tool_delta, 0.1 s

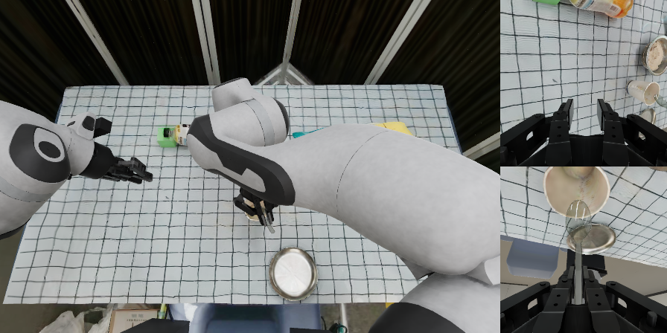R 43 683 131, 25 70 -67, 93 1 36, 8. L -268 659 226, 47 88 1, 88 -47 1, 30. Camera 851, 1 93 36, 100 -1 0

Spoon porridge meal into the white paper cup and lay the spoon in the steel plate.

R489502516497518498492 L500500500500500500499
